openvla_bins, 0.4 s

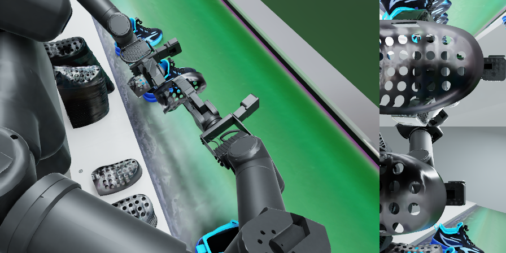R -28 -106 748, -55 -65 52, 23 48 85, 86. L -51 -74 736, 50 69 -53, -23 -48 -84, 108. Camera 793, 0 -59 -81

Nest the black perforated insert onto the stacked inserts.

134 146 119 119 130 128 141 117 112 139 133 125 130 255
